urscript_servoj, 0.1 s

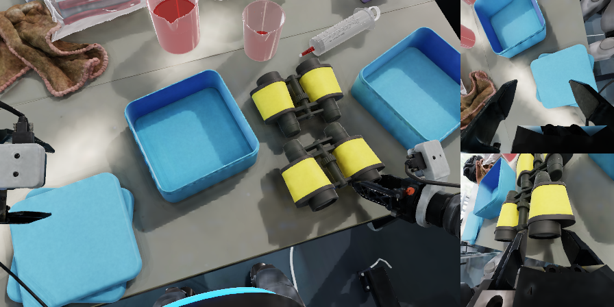R joints 22 -60 -28 -7 72 50 32, 222 -274 52, 64 47 -61, 15 -86 -49, 49. L joints -98 83 -92 15 -40 -8 -77, 300 200 159, 7 -44 -90, -97 18 -16, 81. Camera 87 -9 667, 36 -8 -93, -23 -97 0
servoj([0.3867, -1.0407, -0.4891, -0.1284, 1.2480, 0.8806, 0.5621]) # right
rq_move(104) # right
servoj([-1.7031, 1.4502, -1.6122, 0.2630, -0.6898, -0.1478, -1.3439]) # left
rq_move(3) # left

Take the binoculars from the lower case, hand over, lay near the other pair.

servoj([0.4271, -0.9553, -0.4604, -0.1219, 1.1676, 0.7879, 0.5670]) # right
rq_move(238) # right
servoj([-1.7520, 1.4508, -1.7160, 0.2720, -0.7177, -0.1596, -1.3299]) # left
rq_move(0) # left
